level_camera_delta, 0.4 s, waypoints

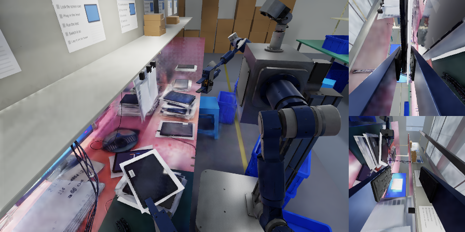R 143 428 950, -55 0 -84, 0 -100 0, 51. L -104 668 375, -54 0 84, 1 100 0, 11. Camera 830, 0 56 83, 100 1 0

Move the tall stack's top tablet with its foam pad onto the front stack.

R500500500501501499501 L515516477500499500489
